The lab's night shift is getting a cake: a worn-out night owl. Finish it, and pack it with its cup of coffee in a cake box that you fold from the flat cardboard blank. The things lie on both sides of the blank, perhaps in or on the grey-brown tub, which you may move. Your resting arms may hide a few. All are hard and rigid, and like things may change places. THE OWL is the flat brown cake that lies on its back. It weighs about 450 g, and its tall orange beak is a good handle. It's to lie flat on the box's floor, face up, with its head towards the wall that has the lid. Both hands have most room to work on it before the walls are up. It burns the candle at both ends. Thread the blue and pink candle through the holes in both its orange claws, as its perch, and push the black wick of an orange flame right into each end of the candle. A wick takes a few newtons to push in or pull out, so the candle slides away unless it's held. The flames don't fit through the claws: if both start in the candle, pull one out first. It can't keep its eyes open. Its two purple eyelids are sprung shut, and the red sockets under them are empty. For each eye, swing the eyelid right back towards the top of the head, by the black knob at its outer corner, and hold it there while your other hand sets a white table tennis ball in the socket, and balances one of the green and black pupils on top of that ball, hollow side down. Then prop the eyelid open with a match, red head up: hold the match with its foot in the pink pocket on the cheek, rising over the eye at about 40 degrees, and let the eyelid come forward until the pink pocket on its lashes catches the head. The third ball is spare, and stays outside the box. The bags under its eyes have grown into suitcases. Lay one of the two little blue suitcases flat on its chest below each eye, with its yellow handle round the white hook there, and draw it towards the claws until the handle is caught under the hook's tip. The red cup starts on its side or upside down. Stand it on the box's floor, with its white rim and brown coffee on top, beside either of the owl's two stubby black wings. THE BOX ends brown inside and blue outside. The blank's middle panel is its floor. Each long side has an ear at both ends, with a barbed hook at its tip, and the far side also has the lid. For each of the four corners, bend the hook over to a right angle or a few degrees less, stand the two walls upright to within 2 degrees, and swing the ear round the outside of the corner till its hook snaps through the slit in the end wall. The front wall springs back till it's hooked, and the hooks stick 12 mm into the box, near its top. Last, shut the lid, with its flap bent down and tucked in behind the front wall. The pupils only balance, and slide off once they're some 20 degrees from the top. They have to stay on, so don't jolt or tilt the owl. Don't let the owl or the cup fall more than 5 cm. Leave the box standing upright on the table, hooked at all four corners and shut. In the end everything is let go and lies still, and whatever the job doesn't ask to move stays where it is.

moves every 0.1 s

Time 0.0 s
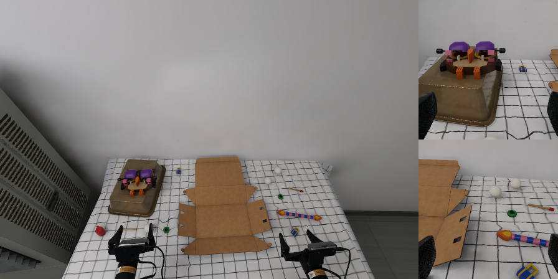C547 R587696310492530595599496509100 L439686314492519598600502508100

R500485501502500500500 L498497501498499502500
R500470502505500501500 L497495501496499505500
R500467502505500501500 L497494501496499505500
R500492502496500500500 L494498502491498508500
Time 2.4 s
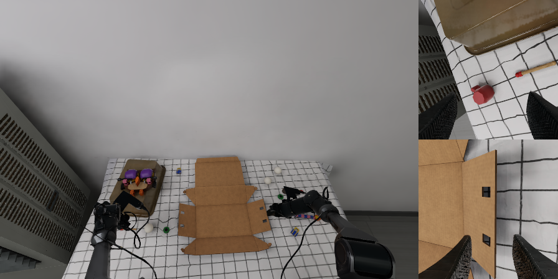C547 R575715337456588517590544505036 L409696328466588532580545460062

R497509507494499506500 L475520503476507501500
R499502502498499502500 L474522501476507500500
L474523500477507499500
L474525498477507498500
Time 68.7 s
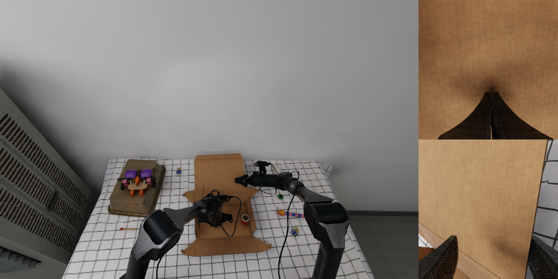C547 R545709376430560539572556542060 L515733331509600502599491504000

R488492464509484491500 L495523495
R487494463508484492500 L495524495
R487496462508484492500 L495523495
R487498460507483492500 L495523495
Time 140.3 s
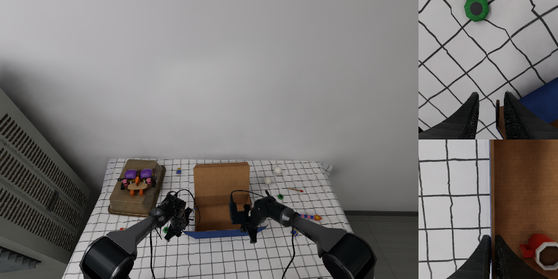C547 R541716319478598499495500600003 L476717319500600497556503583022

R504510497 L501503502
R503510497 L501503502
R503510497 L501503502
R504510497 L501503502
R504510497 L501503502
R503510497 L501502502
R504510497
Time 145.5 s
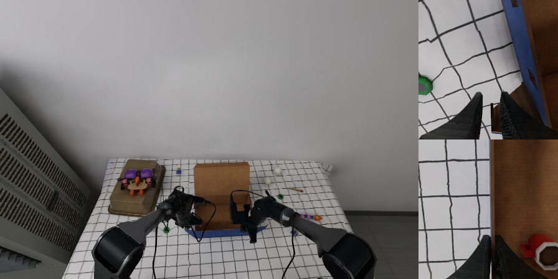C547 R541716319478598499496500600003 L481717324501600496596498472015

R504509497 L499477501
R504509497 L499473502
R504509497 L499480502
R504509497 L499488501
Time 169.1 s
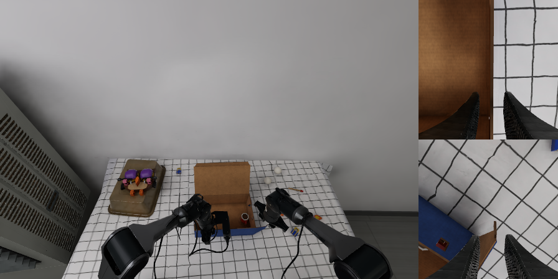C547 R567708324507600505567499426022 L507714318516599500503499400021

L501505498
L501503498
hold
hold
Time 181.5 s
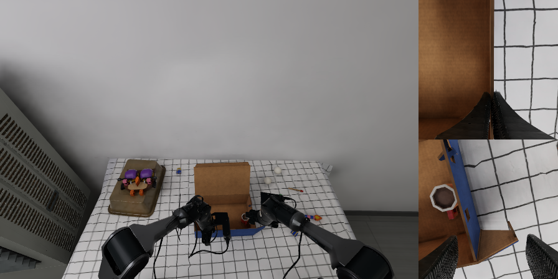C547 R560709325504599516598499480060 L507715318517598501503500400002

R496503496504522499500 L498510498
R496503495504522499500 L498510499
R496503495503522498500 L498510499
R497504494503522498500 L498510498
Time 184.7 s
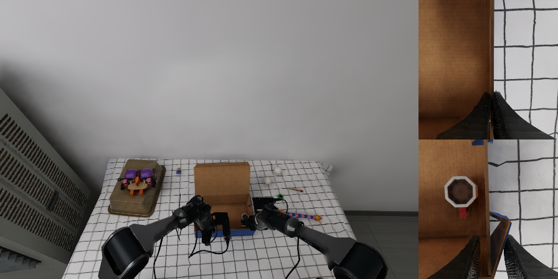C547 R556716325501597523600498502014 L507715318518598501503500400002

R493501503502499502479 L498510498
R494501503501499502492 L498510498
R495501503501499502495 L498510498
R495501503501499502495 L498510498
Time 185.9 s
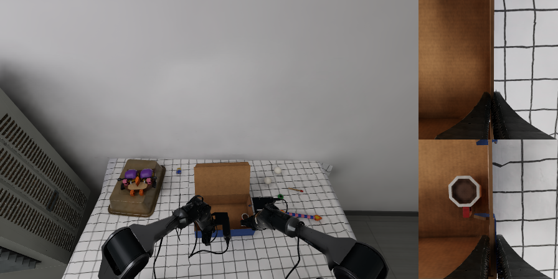C547 R555716325499597523600500503005 L507715318518598501503500400002

R501501502 L498510498
R501501502 L498510498
R501501502 L498510498
R500501502 L498510498
R500501502 L498510498
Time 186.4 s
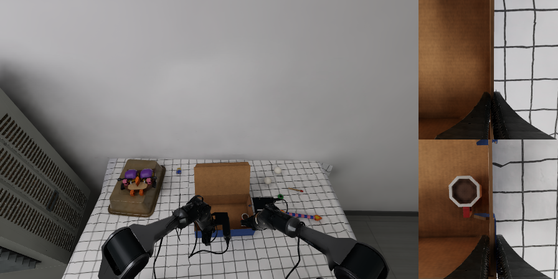C547 R555716325499597523600500504005 L507715318518598501504500400002

R501501502 L498510498
R500501502 L498510498
R500501502 L498510498
R500501502 L498510498
R500501502 L498510498
R500501502 L498510498
L498506499500500502528
L498503499500500502528
L498500500500500501519
L498494503
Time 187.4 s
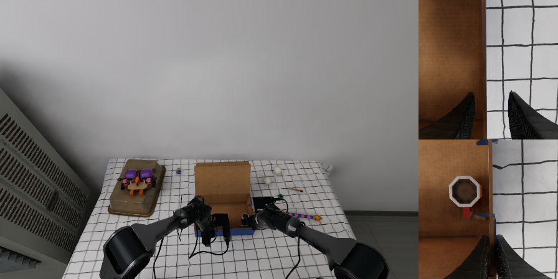C547 R555716325498597523600501503005 L507717317517599500503499400029

L498494503
L498495503
L498481503
L498468503
L496463509501495500505
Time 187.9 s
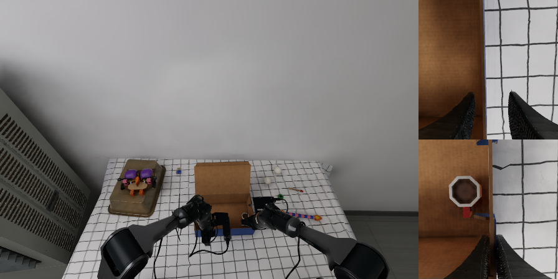C547 R555716326498597524600501503005 L507712317517599499502499400030

L493463514502492500505
L485474525502485500500
L478482534502481499500
L482489528502484499500
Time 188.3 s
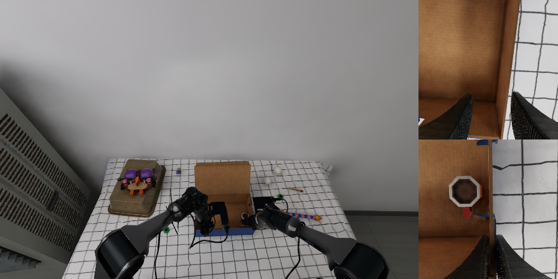C547 R555716326498597524600501503005 L504705324517598503515500401034

L480490529502484499490
L478490531502482499491
L482491526502485499495
L478492528501483499500
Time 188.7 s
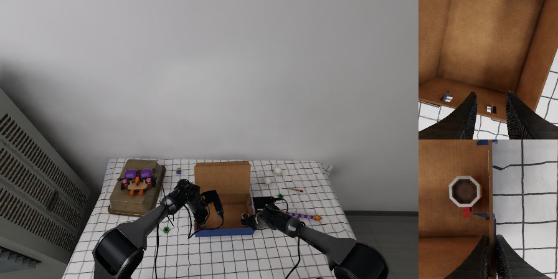C547 R555716326498597524600501503005 L498703332518598507530501405025

L474493530501481499500
L478493525501484500500
L475493525501483499500
L472492527502481499500
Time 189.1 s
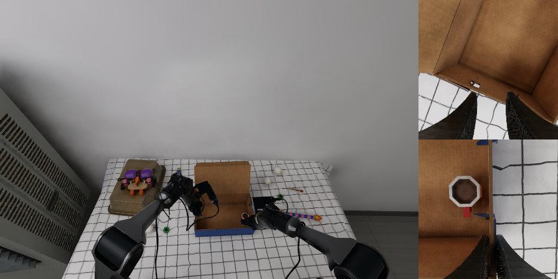C547 R555716326498597524600501503005 L492702340518598511546502411025

L476493523502484500500
L473492524502483499500
L468492526502482499500
L473493521501485499500
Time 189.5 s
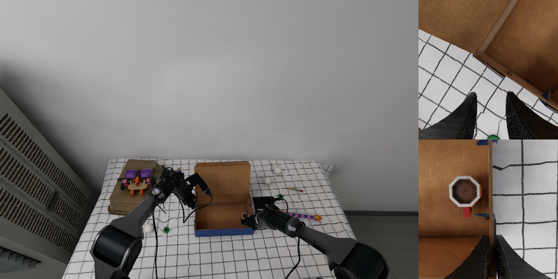C547 R555716326498597524600501503005 L483701347517597515560502420025

L470492522501483499500
L467491523502481499500
L472492519502484499500
L468492519502483499500
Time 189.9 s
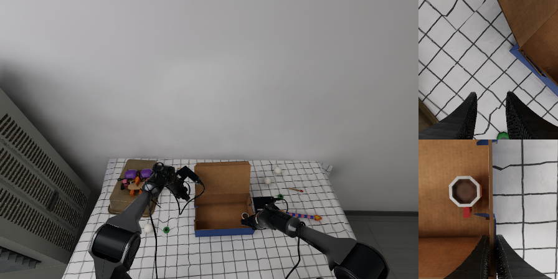C547 R555716326498597524600501503005 L475700354515597519573502431025

L464491520502482499500
L468492518502484499500
L465491517502483499500
L462491517502482499500
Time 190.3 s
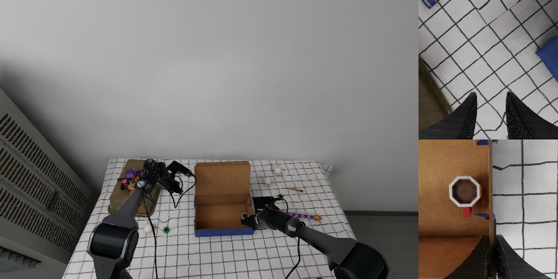C547 R555716326498597524600501503005 L465698359513597523583502444025

L467491514502484499500
L464491513502483499500
L460491513503482499500
L464491512502484499500
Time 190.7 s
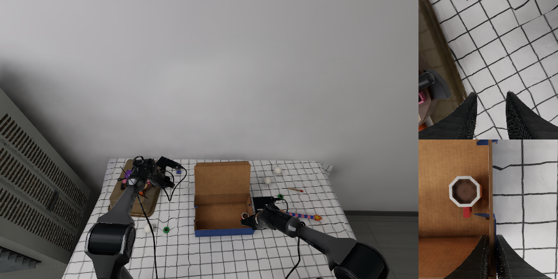C547 R555716326498597524600501503005 L454697363510596526591502459025

L461490511503483499500
L458490511503482499500
L463491508503483499500
L461491507503483499500
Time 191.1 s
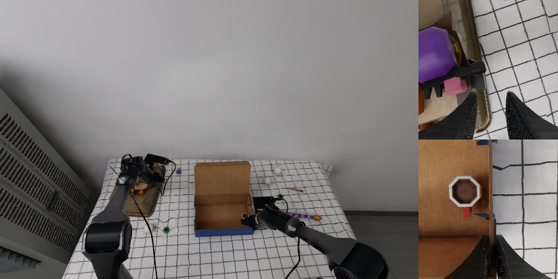C547 R555716326498597524600501503005 L442695366507595529597501475025

L461490507503483499500
L462490507503484499500
L473491505503488500500
L477492503502490500500
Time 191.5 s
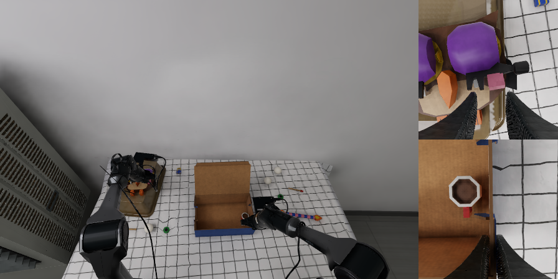C547 R555716326498597524600501503005 L433694367504595532599500488025

L479493503502491500500
L478492503502491500500
L479493502502491500500
L482493502502492500500
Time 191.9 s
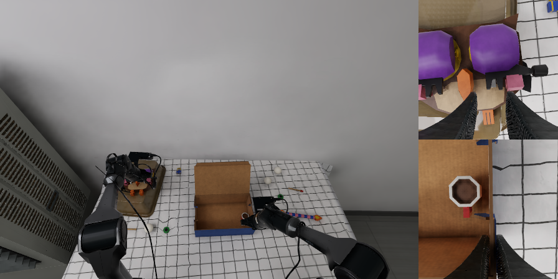C547 R555716326498597524600501503005 L428693368502594533600500495025

L485494501502493500500
L486494502502494500500
L486493502502494500500
L485493502502493500500
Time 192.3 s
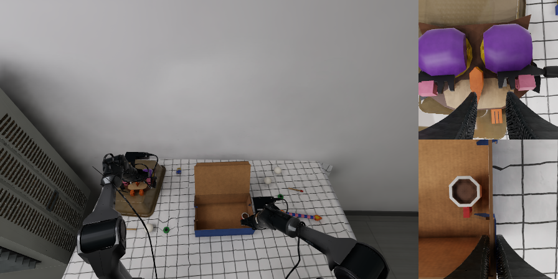C547 R555716326498597524600501503005 L425693368501594533600499499025

L488494502502494500500
L491494502502495500500
L494495503501497501500
L495495503501497501500
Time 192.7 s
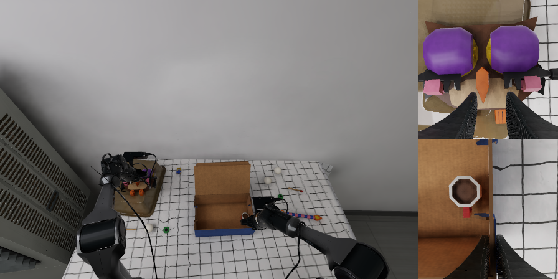C547 R555716326498597524600501503005 L424692368500594533600499501025

L495495502502497501500
L494495502501497501500
L494495502
L495495501
L495495501
L495495501
L495495501
L495495501
L495495501
L495495501
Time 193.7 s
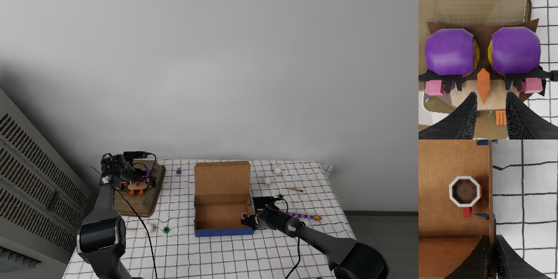C547 R555716326498597524600501503005 L423692368500594534600499502025

L496495501
L497496501
L498498500
hold
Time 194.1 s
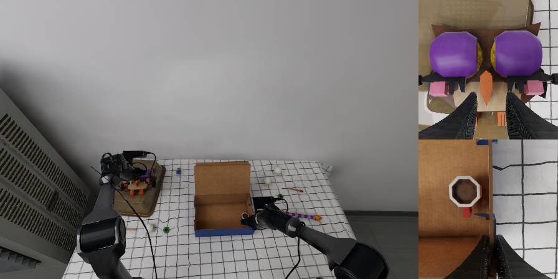C547 R555716326498597524600501503005 L423691369499594534600500503025

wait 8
R500497500
R500494500
R500493504
R500492508
R498492516500501500495
R498492524
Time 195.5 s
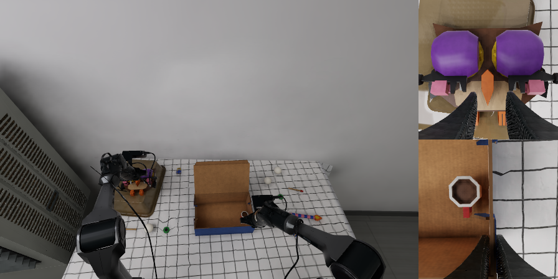C547 R555716329499597523600500504005 L422692369499594534600500504025

R497492528501503500495
R497492529
R498492529
R499492529
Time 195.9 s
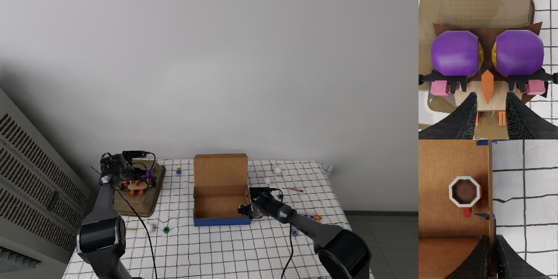C547 R554716338500597524600500502005 L422692369499594534600500504025

R499492529500502501495
R499492528
R499492528500503501495
R498492528
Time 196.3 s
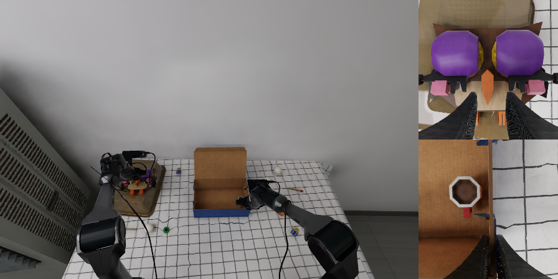C547 R553716347500597524600500501005 L422692369499594534600500504025

R498492528
R498492529
R498491529500502501495
R499491528
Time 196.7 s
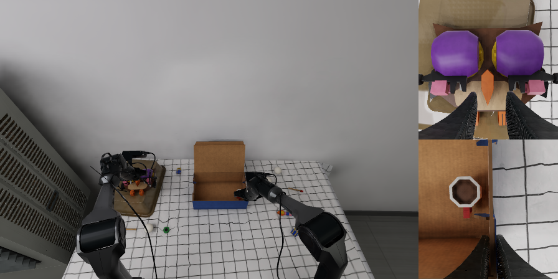C547 R552716357500597524600500500005 L422692369499594534600500504025

R499492527500503501495
R499493526
R500496518
R501500509
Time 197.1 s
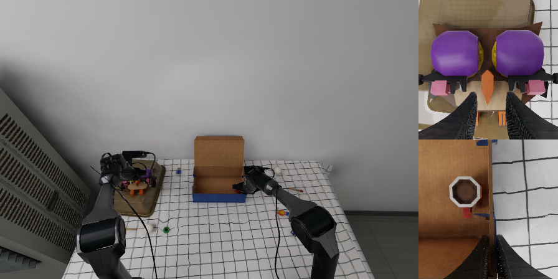C547 R551716364500597524600500498005 L422692369499594534600500504025

R502500504
R502500502
R502499502500501500517
R502499502500501500517
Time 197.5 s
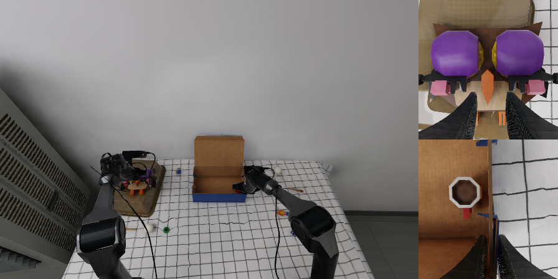C547 R551717364500597524600500498015 L422692369499594534600500504025

R502499502499501500512
R502496501
R502494501
R502493501
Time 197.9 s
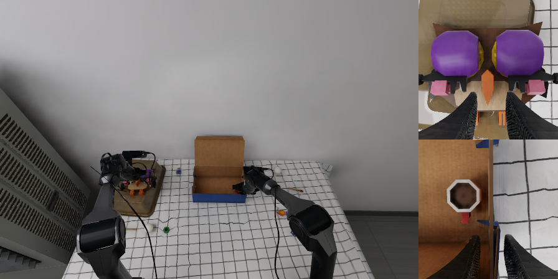C547 R551718365501597524600500498021 L422692369499594534600500504025

R502482501
R501471500
R501464499500501501500
R500460497
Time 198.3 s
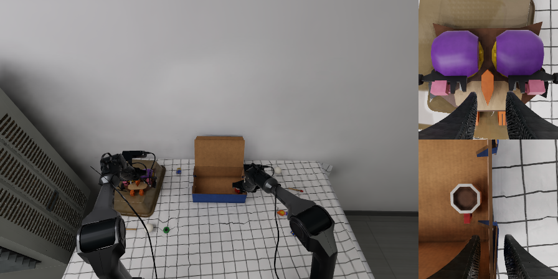C547 R551714365502597523600499497021 L422692369499594534600500504025

R499467497
R499476497
R499483497
R499486497
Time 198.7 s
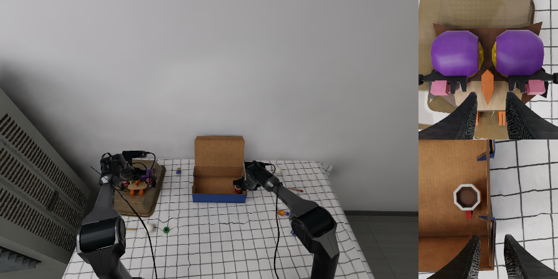C547 R551710365502597523600499497021 L422692369499594534600500504025

R499486498
R499486498
R499486498
R499486498
R499486498
R499486498
R499488498
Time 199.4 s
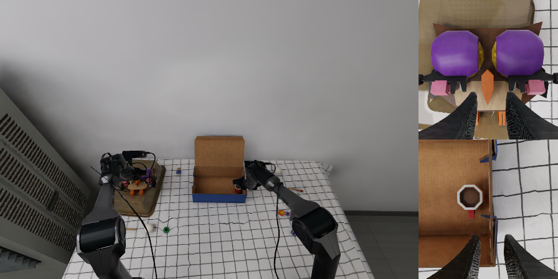C547 R551708365501597524600500497021 L422692369499594534600500504025

R500492499
R500497500
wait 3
L500503500
L499506500
L499506500
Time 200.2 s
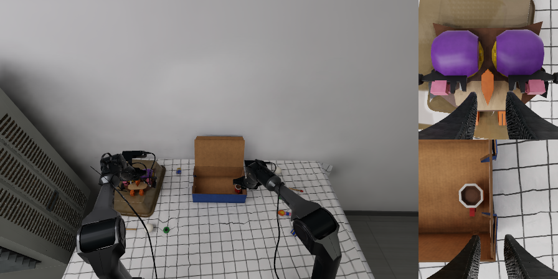C547 R551707365500597524600500497021 L422692368499594534600500504025

L499508501
L498510502500500499500
L498509502
L498511502
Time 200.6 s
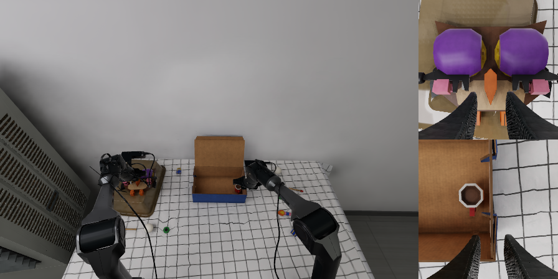C547 R551707365500597524600500497021 L421692368499594534600500505025

L499513503
L500513503
L500513503
L499514503
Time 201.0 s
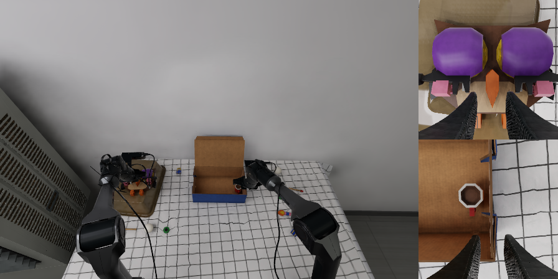C547 R551707365500597524600500497021 L421694369499594534600500505025

L499513503
L500511502
L501508502
L501507502
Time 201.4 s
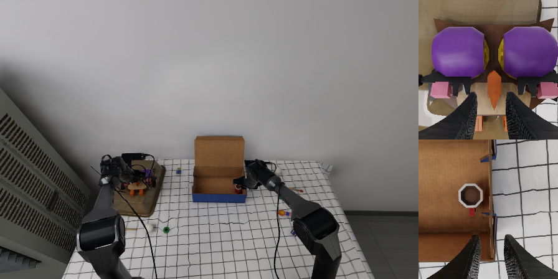C547 R551707365500597524600500497021 L421695369499594534600500505025

L501507502
L502510503
L503512504
L503514505
L503515505
L502516505
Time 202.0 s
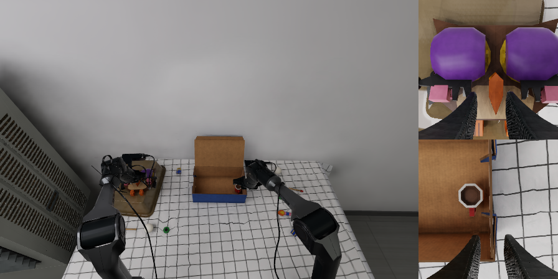C547 R551707365500597524600500497021 L420698369498594534600500505025

L502515505
L503515505
L503515505
L503515505
